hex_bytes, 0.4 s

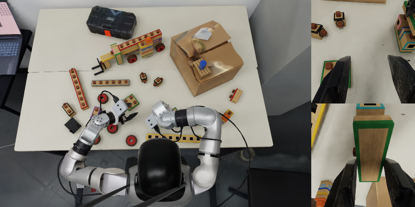R 48 945 264, 22 96 14, -54 1 84, 31. L -110 921 285, 73 49 47, 54 0 -84, 45. Camera 1034, -1 95 32, 100 1 0

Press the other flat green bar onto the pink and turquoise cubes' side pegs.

7FA7F78437E77D482AFFF8008008008008008006DF
